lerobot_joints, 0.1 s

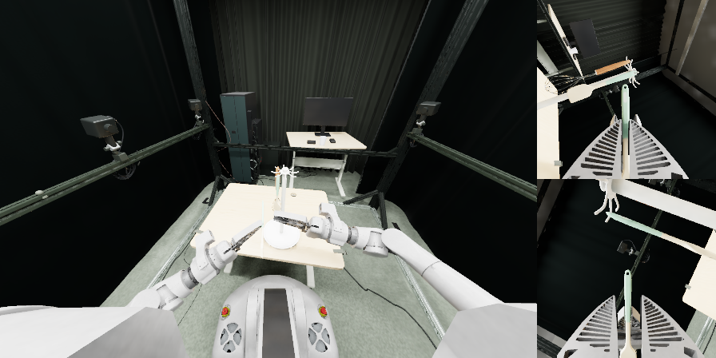R joints -75 -42 -12 -96 82 -47 51, 272 -9 314, 24 96 11, 43 0 -90, 39. L joints 98 10 -14 -105 -60 48 -59, 245 60 301, 55 -79 27, -43 0 90, 9. Base. Camera -120 24 732, 84 0 -54, 0 -100 -1
{"right_j1.pos": -74.5, "right_j2.pos": -42.3, "right_j3.pos": -11.9, "right_j4.pos": -96.4, "right_j5.pos": 82.0, "right_j6.pos": -46.7, "right_j7.pos": 50.7, "right_grip.pos": 32, "left_j1.pos": 98.0, "left_j2.pos": 10.0, "left_j3.pos": -14.1, "left_j4.pos": -105.5, "left_j5.pos": -60.0, "left_j6.pos": 48.2, "left_j7.pos": -59.1, "left_grip.pos": 8, "forward.pos": 0.0, "left.pos": 0.0, "turn_left.pos": 0.0}

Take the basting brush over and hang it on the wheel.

{"right_j1.pos": -73.6, "right_j2.pos": -39.9, "right_j3.pos": -12.8, "right_j4.pos": -97.6, "right_j5.pos": 83.2, "right_j6.pos": -46.9, "right_j7.pos": 45.7, "right_grip.pos": 33, "left_j1.pos": 97.9, "left_j2.pos": 10.0, "left_j3.pos": -14.1, "left_j4.pos": -105.5, "left_j5.pos": -60.0, "left_j6.pos": 48.2, "left_j7.pos": -59.1, "left_grip.pos": 0, "forward.pos": 0.0, "left.pos": 0.0, "turn_left.pos": 0.0}
